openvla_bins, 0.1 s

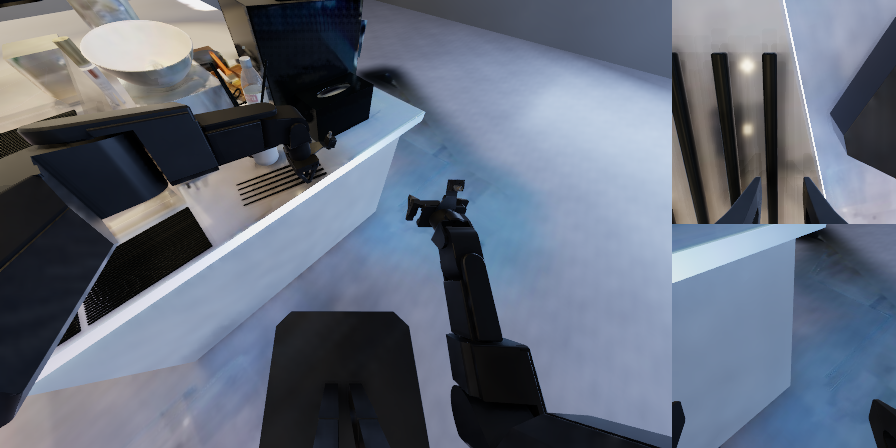R 266 -73 544, 1 -64 77, 100 1 0, 99. L -90 -143 577, 6 50 87, 48 75 -46, 22. Base. Camera 451, 0 -50 -87

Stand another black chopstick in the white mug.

128 128 128 128 128 128 253 128 127 127 128 128 128 59 128 128 128
